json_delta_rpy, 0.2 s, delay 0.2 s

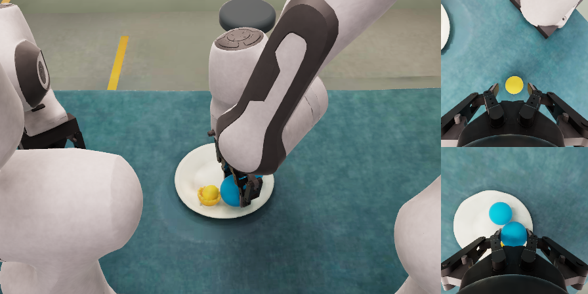R 269 21 35, -3 -2 -100, -87 -49 3, 52. L 245 353 60, -21 -9 -97, -69 72 8, 69. Camera -253 34 705, 68 2 -73, 4 -100 0

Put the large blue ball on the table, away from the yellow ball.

{"right": {"position": {"x": -3.7, "y": -8.6, "z": 22.2}, "grip": 0.15}, "left": {"position": {"x": 4.7, "y": -15.8, "z": 18.0}}}
